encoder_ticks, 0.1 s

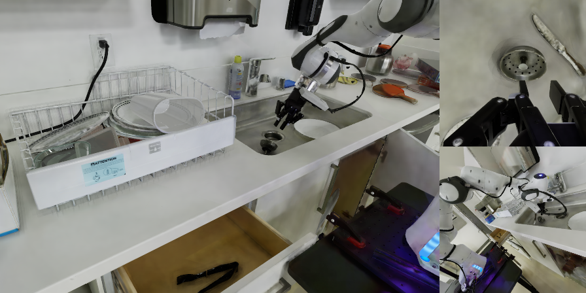R joints -29 52 6 -85 31 129 -22, 664 -193 -20, 14 47 -87, 40 78 49, 31. Camera -29 705 499, 66 -55 -50, -61 -79 7
1716,2642,2117,1082,2400,3515,1798,31

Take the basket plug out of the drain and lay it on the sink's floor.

1718,2633,2110,1075,2389,3498,1804,31
